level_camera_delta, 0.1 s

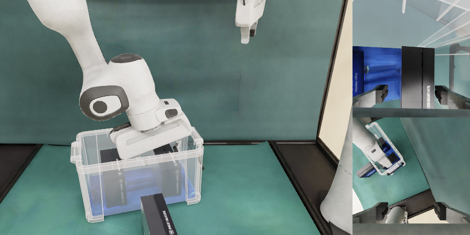R 188 153 834, 1 100 0, 37 -1 93, 78. L -42 455 735, 26 96 7, 93 -27 25, 78. Camera 563, 0 42 91, 100 0 0

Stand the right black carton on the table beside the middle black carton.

R500500500500500500500 L510508503500500499499
